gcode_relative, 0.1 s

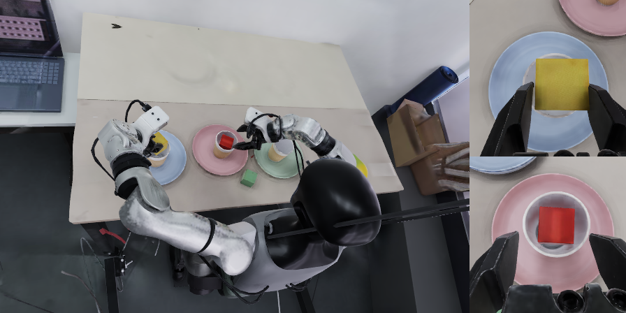R 317 25 124, 23 61 -76, 94 -34 1, 55. L 296 263 134, 37 -49 -79, -78 -62 1, 39. Camera -80 304 806, 42 -32 -85, -14 -95 29

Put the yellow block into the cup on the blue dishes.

T1 G91 G1 X-11.0 Y-9.0 Z-4.6 A0.0 B0.0 C0.4 S56.1
T2 G91 G1 X-0.5 Y0.2 Z-5.4 A0.0 B0.1 C-0.1 S20.4
